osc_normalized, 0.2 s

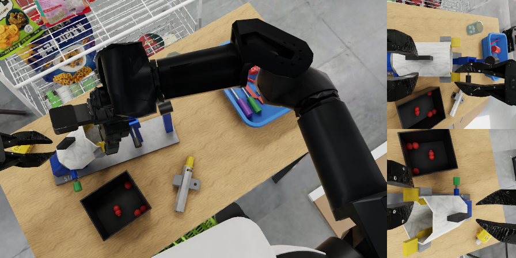R 492 25 187, 9 30 -95, 97 -24 2, 24. L 555 144 209, -17 -70 -69, -97 24 -1, 26. Camera 137 6 1077, 28 -19 -94, -57 -82 0

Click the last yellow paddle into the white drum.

[-0.005, -0.001, 0.010, 0.004, 0.009, -0.002, 0.21, 0.000, 0.000, 0.000, 0.000, 0.000, 0.000, 0.40]
